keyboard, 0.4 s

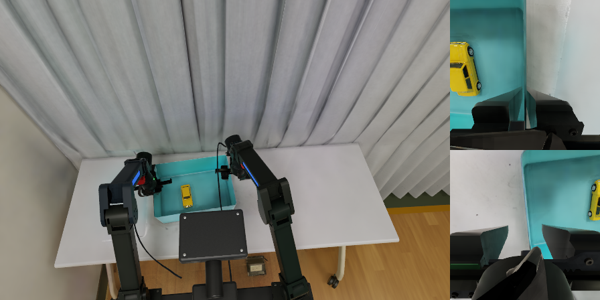R 42 997 523, -11 99 3, -99 -11 -6, 51. L -294 1068 488, 10 99 1, -98 10 -17, 3. Camera 1134, 0 83 56, 100 0 0

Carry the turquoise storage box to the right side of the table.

R> a1 f1 w2 k2 x1 L> d3 f1 w9 e3 x3
